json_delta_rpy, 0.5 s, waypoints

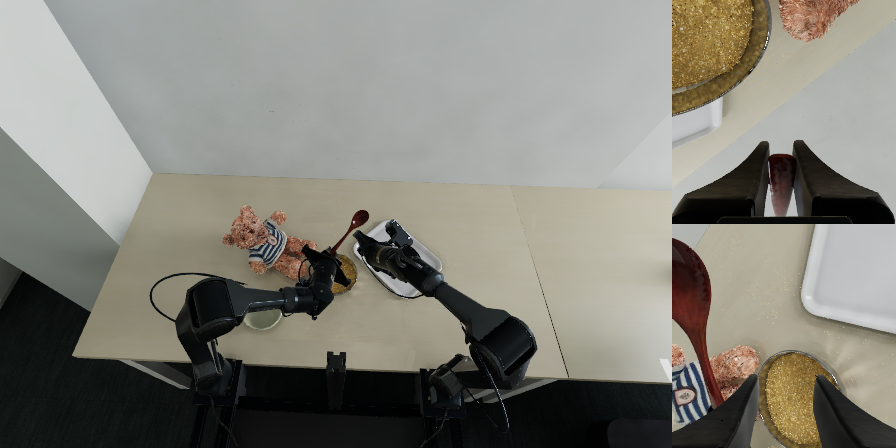R 308 -89 186, 54 31 -78, -45 -68 -58, 35. L 318 16 154, 86 -9 -51, 38 76 52, 14. Camera -179 -21 1050, 56 2 -83, 5 -100 1

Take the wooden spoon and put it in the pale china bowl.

{"right": {"position": {"x": -15.4, "y": -145.2, "z": -81.8}, "rotation": {"roll": 2.0, "pitch": 10.9, "yaw": -1.8}, "grip": 0.36}, "left": {"position": {"x": -17.6, "y": 74.5, "z": 23.4}, "rotation": {"roll": -30.8, "pitch": 12.1, "yaw": 33.6}, "grip": 0.00}}
